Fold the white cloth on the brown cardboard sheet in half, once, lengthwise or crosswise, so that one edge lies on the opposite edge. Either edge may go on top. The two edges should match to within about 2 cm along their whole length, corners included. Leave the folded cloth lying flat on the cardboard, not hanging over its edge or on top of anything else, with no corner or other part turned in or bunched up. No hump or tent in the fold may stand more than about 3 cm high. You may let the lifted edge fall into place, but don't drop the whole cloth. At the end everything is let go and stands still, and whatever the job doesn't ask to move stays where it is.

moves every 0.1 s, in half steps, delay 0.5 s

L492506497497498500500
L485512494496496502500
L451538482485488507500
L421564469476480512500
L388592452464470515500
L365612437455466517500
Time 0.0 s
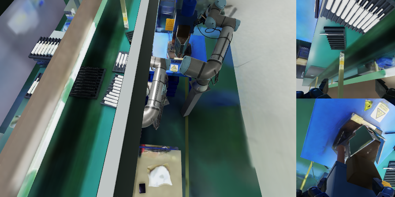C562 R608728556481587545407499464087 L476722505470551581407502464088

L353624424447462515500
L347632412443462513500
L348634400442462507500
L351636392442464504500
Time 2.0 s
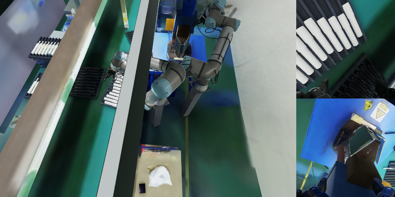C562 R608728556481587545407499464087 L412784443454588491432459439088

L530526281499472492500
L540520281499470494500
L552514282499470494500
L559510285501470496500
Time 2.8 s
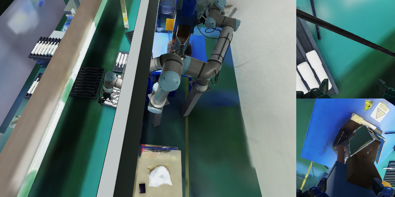C562 R608728556481587545407499464087 L411796391469592477443462427088

L604502301502468497500
L611500306502468497500
L620500310505468496500
L627500315505468496500
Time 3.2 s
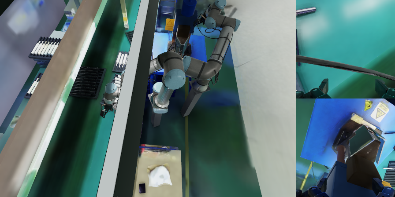C562 R608728556481587545407499464087 L419797365474593473451463421088

L633500320508468496500
L639500325510468497500
L647502330512468497500
L652502334515470496500
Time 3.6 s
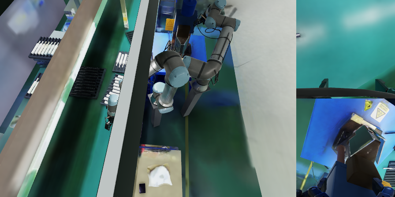C562 R608728556481587545407499464087 L431798341479593470462464415088

L658504340517470497500
L662504344518470499500
L666508349521472498500
L669510351523472499500
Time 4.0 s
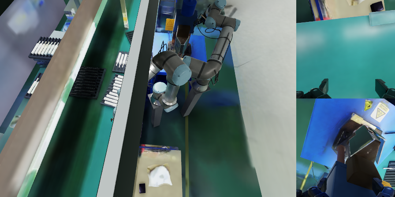C562 R608728556481587545407499464087 L446798319485594471473468409088

L668516353525474496500
L670522354527476497500
L663532357528480493500
L658542360529484491500
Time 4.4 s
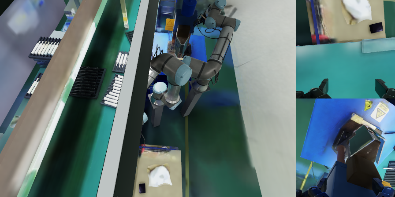C562 R608728556481587545407499464087 L465798300490596475484474405088

L633546377527490490500
L611550393526494489500
L578542421519496491500
L553532445513498492500
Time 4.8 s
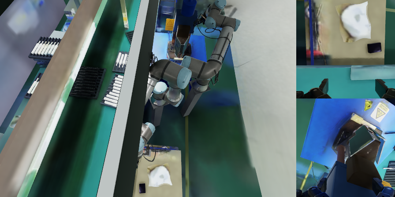C562 R608728556481587545407499464087 L485800282493599484495484401088

L532520467508500496500
L519512481
L510506490
L506504495
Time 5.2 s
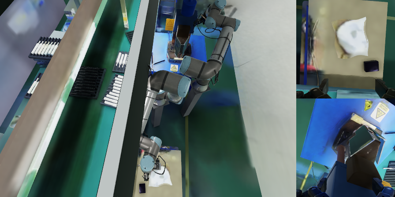C562 R608728556481587545407499464087 L501805267498600495500495400088

L502502497
hold
hold
hold
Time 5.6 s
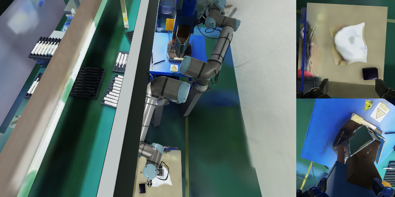C562 R608728556481587545407499464087 L506808262500600500500500400088

hold
hold
L505506496500498500460
L509514492500498500460
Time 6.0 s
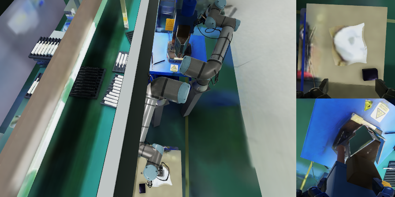C562 R608728556481587545407499464087 L507808261500600500500500400088

L530544473500496500460
L550574452
L570606432500494500460
L584632420500494500474
L590652415500492500488
L591664413500490500487
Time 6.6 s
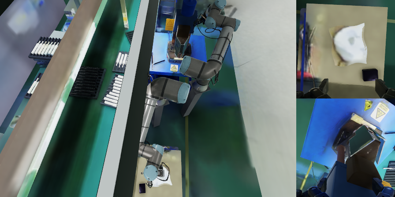C562 R608728556481587545407499464087 L507809261500600500500500400082

L585672421500488500495
L579674427500488500500
L562660444500488500500
L545642459500488500500
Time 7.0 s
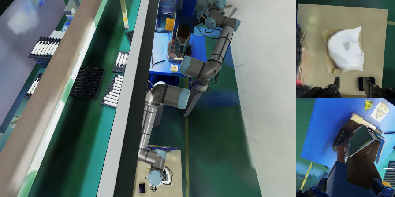C562 R608728556481587545407499464087 L514820254500600500502500400044

L529606474500492500500
L516576485500494500500
L509546492
L504526495
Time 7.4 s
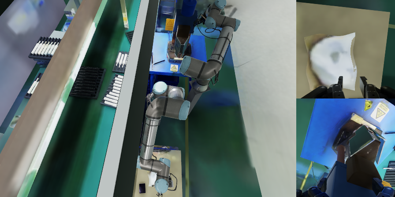C562 R608728556481587545407499464087 L525840244500600501507501400035

L501512498
L501506498
hold
hold
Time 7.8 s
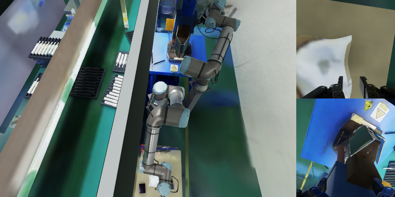C562 R608728556481587545407499464087 L529854240500600501511501401035

hold
hold
hold
L499504502
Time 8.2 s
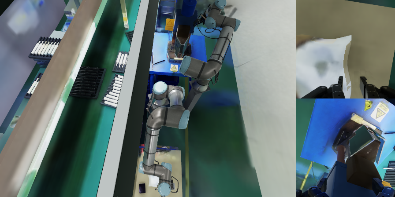C562 R608728556481587545407499464087 L529857240500600501511501401035

L499512502
L498524503
L498538506
L498542506
L498540506
L498532503
L498522503
L498514503
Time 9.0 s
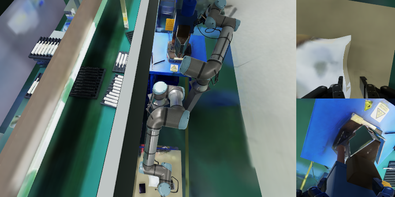C562 R608728556481587545407499464087 L529858239500600500511500401035

L499510502
L499506502
L499504502
L497502500
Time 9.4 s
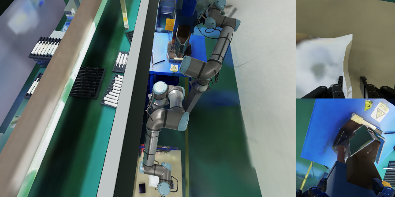C562 R608728556481587545407499464087 L529862240500600500511500401035

L497502500
hold
hold
hold
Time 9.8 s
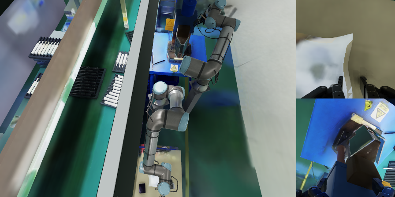C562 R608728556481587545407499464087 L529864240500600500511500401035

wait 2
L500498500500500500465
L500500500500500500465
L500500500500500500465
L500498500
L500498500500500500476
L500498500500500500491
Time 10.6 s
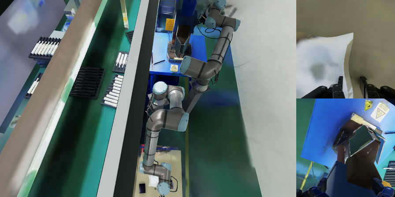C562 R608728556481587545407499464087 L529864240500600501511501401035

L500498500500500500491
L500500500500500500491
L500492500
L500486500497500500491
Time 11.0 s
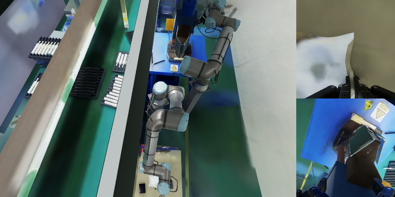C562 R608728556481587545407499464087 L529864240500600501511501401009

L500462507494500498492
L499438514491500498492
L497418530488500499492
L496404549487500498492
L493406570486500499492
L492412588484500498492
L490430604484500498492
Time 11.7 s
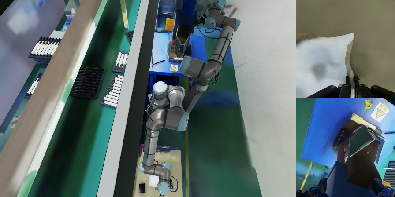C562 R608728556481587545407499464087 L529862240500600500511500401009

L489446616484500498492
L489472623484500498492
L488492628484502498492
L487518625484502498492
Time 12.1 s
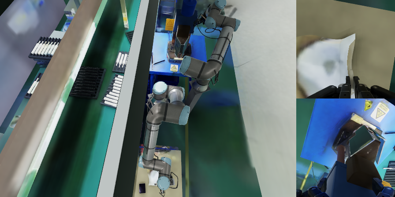C562 R608728556481587545407499464087 L528852246501600495511495401009

L488538620484502498492
L490562604484500498492
L491578590484500498492
L493580567484500498492
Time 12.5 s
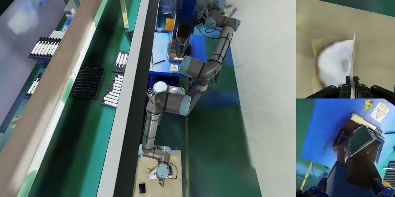C562 R608728556481587545407499464087 L527845259501599488511488401009

L497580548487500498492
L497562530490500500492
L500546517493500500492
L500528510
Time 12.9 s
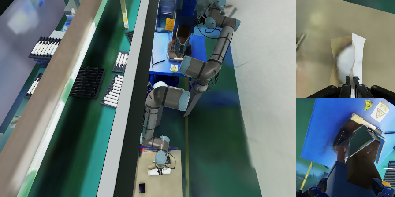C562 R608728556481587545407499464087 L525849273502598482510482402009

L501516506
L500510503
L500506503
L502504501
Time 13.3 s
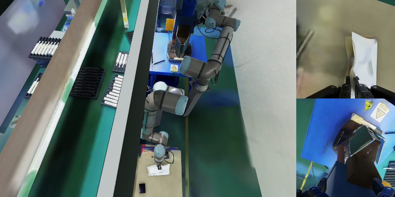C562 R608728556481587545407499464087 L525858279503597476510476404009

hold
hold
hold
L500498500500500500540
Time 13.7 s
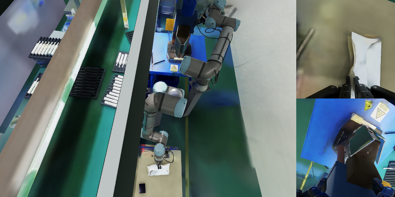C562 R608728556481587545407499464087 L525860280503597475510474404009

L500498500500500500540
L500494500500500500540
L500490500503500500540
L499472502506500499540
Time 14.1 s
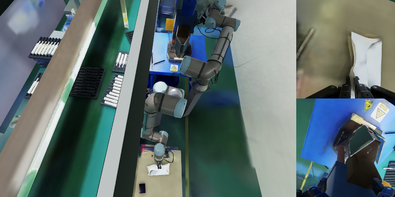C562 R608728556481587545407499464087 L525860280503597474510474404009

L497452500509500502540
L490422497516500502540
L482398497520500503539
L468378496525500503533
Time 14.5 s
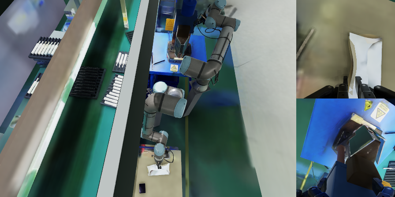C562 R608728556481587545407499464087 L525860280503597475510474404026

L458364496528500503520
L445362497528500503505
L435364497528500503500
L436380495525500503500
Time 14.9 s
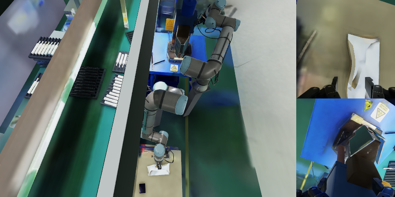C562 R608728556481587545407499464087 L524856281503598478510478403061

L439398495520500503500
L452424497515500503500
L465446497509500502500
L478466499
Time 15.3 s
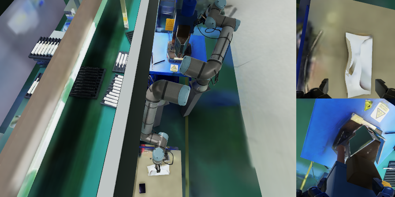C562 R608728556481587545407499464087 L520841280502599489510489401088

L487480498
L491488498
L494492498
L496494499
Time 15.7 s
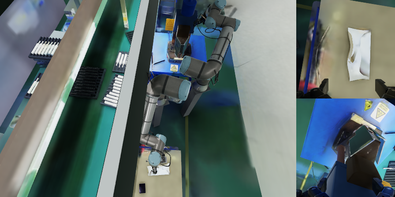C562 R608728556481587545407499464087 L513829280501600499510499401088

L496496499
hold
hold
hold
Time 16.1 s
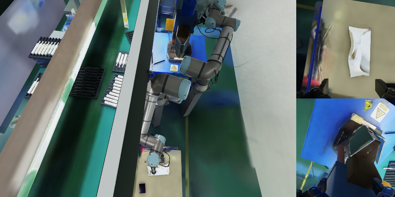C562 R608728556481587545407499464087 L511826280501600500510500401088

hold
hold
hold
hold
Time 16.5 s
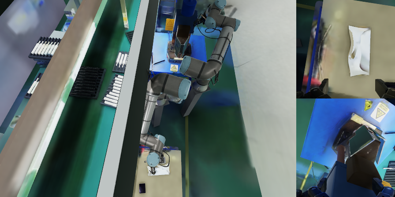C562 R608728556481587545407499464087 L511825280501600500510500401088

hold
hold
hold
hold
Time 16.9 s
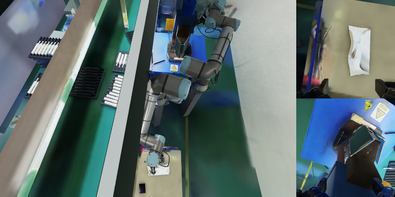C562 R608728556481587545407499464087 L511825280500600500510500401088

hold
hold
hold
hold
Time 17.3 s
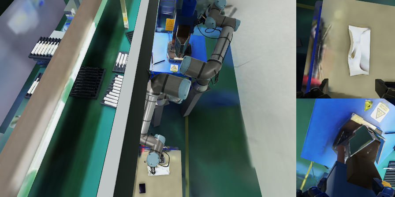C562 R608728556481587545407499464087 L511825279500600500510500401088

done
